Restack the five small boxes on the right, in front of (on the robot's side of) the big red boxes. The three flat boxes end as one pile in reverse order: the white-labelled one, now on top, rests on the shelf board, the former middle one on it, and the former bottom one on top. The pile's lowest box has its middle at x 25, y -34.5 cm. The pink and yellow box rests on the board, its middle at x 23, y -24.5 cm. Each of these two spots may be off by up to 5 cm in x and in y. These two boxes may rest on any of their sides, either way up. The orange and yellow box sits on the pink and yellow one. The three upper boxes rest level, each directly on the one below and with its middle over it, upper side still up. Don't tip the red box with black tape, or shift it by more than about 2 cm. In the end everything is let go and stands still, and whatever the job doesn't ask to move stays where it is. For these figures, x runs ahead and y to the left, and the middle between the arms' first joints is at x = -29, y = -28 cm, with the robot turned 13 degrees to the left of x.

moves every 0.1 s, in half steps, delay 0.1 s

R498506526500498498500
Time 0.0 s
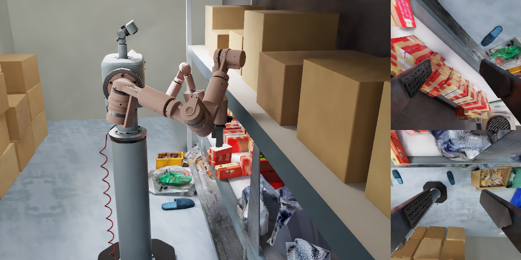C520 R520639593500600502514502401082e505605545 L509688800529596501427522565082e449667803

R498512556501496494500 L502496498
R499530591503490492500e520496541 L504496499
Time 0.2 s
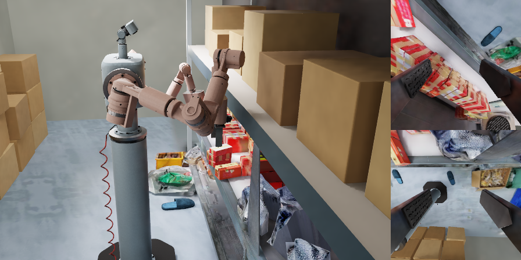C520 R520640596500600502514502401082e506605547 L509688800529596501427521564082e449667803

R500546613503488490500e523498552
R500552617501488490500
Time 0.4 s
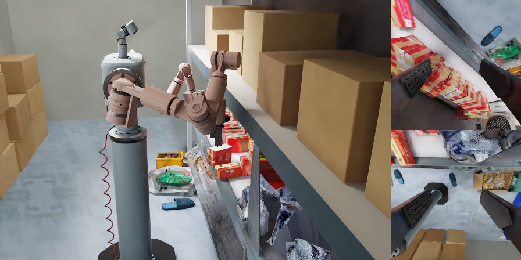C520 R520644606503600503518502402082e508606552 L509688800529596501427521565082e449667803

R499554619501486490500
R499554621503488490500
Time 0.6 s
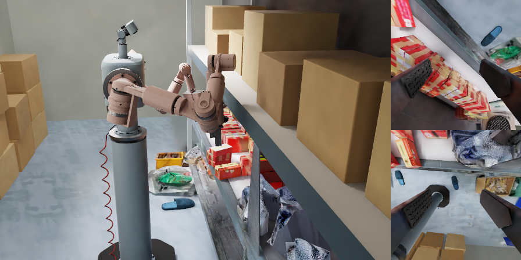C520 R521649618508600503522501402082e511607560 L509688800529596501427521565082e449667803

R499554621504488488500e517518579
R501554621504488486500e511514578
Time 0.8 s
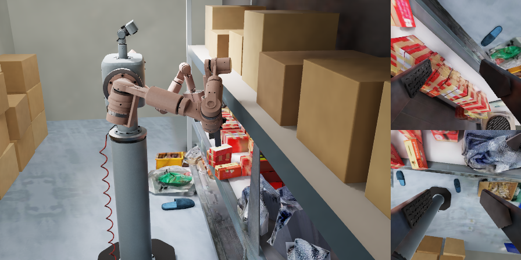C520 R521655631511599504526501403082e513610569 L509688800529596501427522565082e449667803

R501552621506488487500
R505548622506488485500
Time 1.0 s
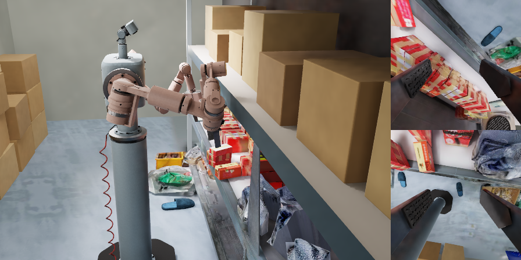C520 R521661643517598506530501405082e515612578 L509687800529596501427522565082e449667803

R507550624506486485500
R509548624508486483500
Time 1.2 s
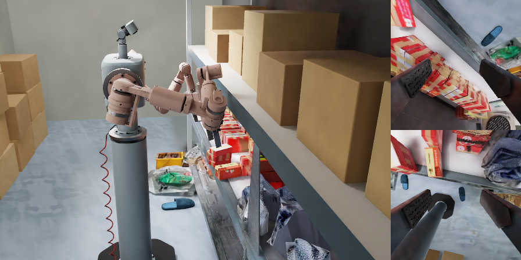C520 R522666656522597508534500406082e515615586 L509687800529596501427522565082e449667803

R511544625509488481500
R515540625509488477500
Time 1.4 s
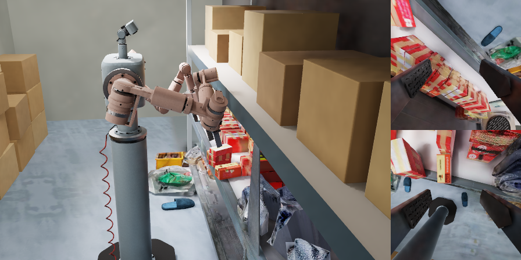C520 R524671668529595512538500407082e514618595 L509687800529596501427522565082e449667803

R519538626512488475500
R521538626514488476500e481518564
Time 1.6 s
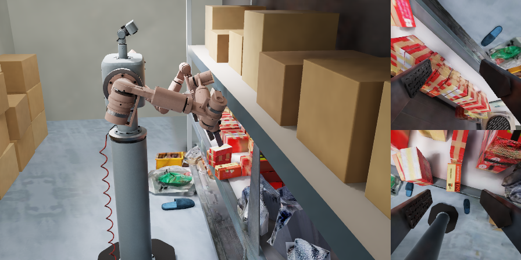C520 R526675681537592517542500409082e512620603 L509687800529596501427522565082e449667803

R523536626514488474500e477520561
R523534624514488472500
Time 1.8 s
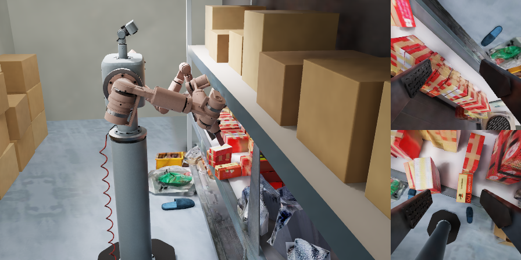C520 R529679694544587523546500411082e510622610 L509687800529596501427522565082e449667803

R521536624516488474500
R522536616516488476500
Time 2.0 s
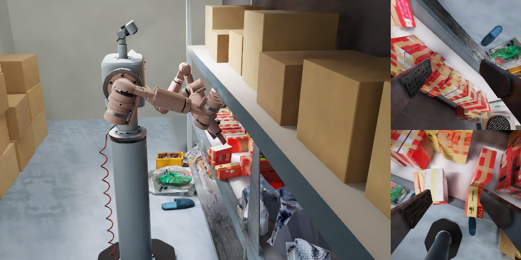C520 R532683707552580529549499413082e507625616 L509687800529596501427522565082e449667803

R519534606515488480500
R515530579510492485500
